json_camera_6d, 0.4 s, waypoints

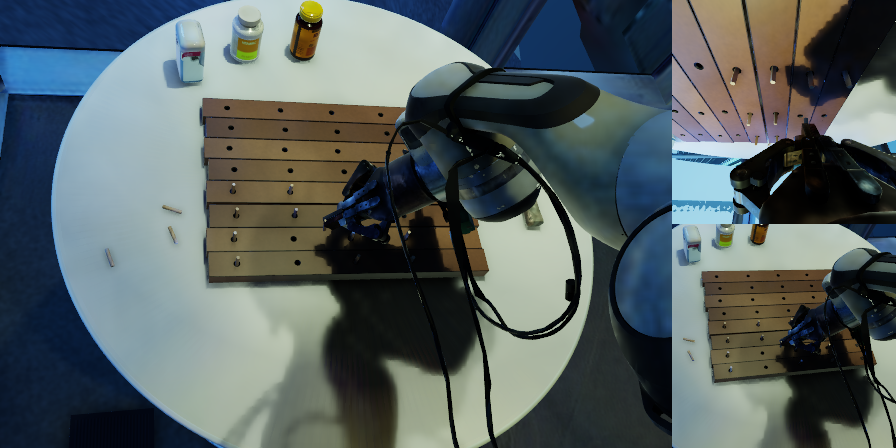R -3 -5 906, -77 37 52, 13 88 -45, 4. Camera 850, 21 -48 -85
{"arm": {"position": [-0.003, -0.005, 0.906], "rotation": [0.630, 0.277, 0.725, 0.127, 0.885, -0.448], "gripper": 0.004}}

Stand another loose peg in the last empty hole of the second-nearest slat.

{"arm": {"position": [-0.034, 0.000, 0.905], "rotation": [0.552, 0.311, 0.773, 0.149, 0.876, -0.459], "gripper": 0.000}}
